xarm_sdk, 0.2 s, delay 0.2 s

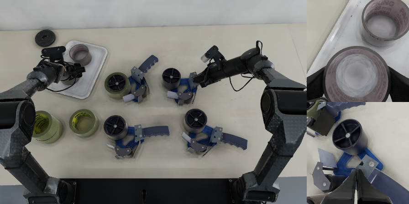R 405 -182 82, 12 64 -75, 72 -58 -38, 2. L 459 340 61, 49 14 -86, 16 -98 -6, 82. Camera -4 -14 850, 38 1 -93, -2 -100 -1
right.set_servo_cartesian([405.3, -182.4, 82.1, -153.5, -32.5, 36.3])
right.set_gripper_position(21)
left.set_servo_cartesian([459.0, 339.5, 60.9, -175.7, -30.3, 7.2])
left.set_gripper_position(702)

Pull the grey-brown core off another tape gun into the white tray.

right.set_servo_cartesian([401.0, -183.5, 73.3, -153.7, -31.0, 36.6])
right.set_gripper_position(20)
left.set_servo_cartesian([460.3, 333.9, 53.0, -176.6, -30.6, 7.4])
left.set_gripper_position(615)
